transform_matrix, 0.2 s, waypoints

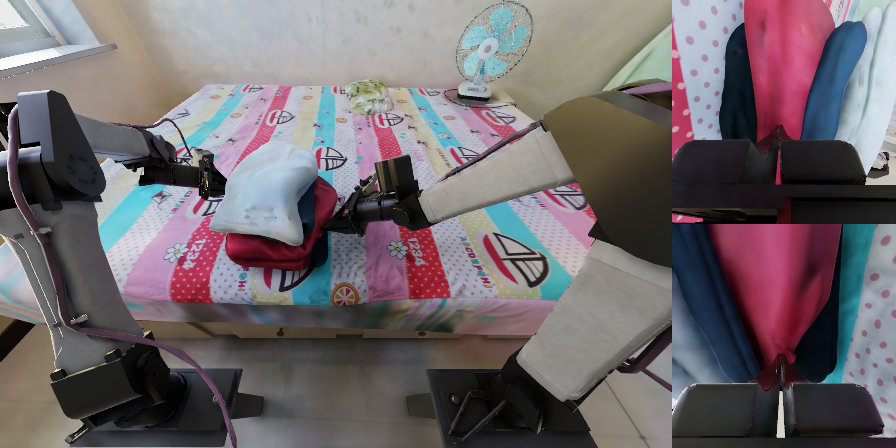R 324 24 84, 30 83 -47, -14 -45 -88, 0. L 453 282 89, 37 -82 -44, 16 -41 90, 0. Camera -10 0 468, 66 0 -75, 0 -100 0
right matrix: 0.944 -0.139 0.301 0.324 -0.331 -0.448 0.830 0.024 0.020 -0.883 -0.469 0.084; gripper: 0.000
left matrix: 0.914 0.162 0.371 0.453 0.404 -0.411 -0.817 0.282 0.020 0.897 -0.441 0.089; gripper: 0.000

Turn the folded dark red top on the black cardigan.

right matrix: 0.943 -0.136 0.302 0.327 -0.331 -0.441 0.834 0.024 0.019 -0.887 -0.461 0.087
left matrix: 0.916 0.168 0.363 0.451 0.400 -0.408 -0.821 0.278 0.010 0.898 -0.441 0.089
